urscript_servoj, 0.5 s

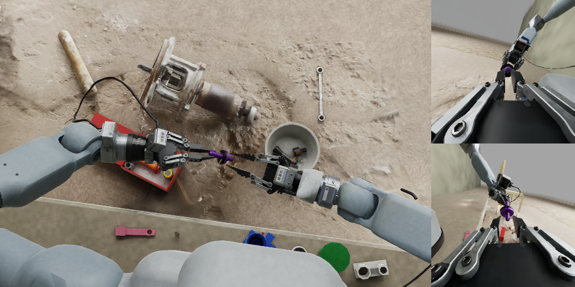R joints -25 34 -65 98 27 38 -7, 305 32 420, 20 98 -8, 96 -18 22, 27. L joints 33 -25 49 -89 -67 -32 55, 309 84 438, 7 -100 -5, -97 -8 23, 12. Camera 100 44 1551, 21 3 -98, 14 -99 0
servoj([-0.4357, 0.6017, -1.1300, 1.7160, 0.4653, 0.6635, -0.1299]) # right
rq_move(187) # right
servoj([0.5731, -0.4337, 0.8578, -1.5588, -1.1630, -0.5571, 0.9638]) # left
rq_move(224) # left

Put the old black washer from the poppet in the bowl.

servoj([-0.5003, 0.6146, -1.0440, 1.7134, 0.4554, 0.6376, -0.1645]) # right
rq_move(255) # right
rq_move(255) # left
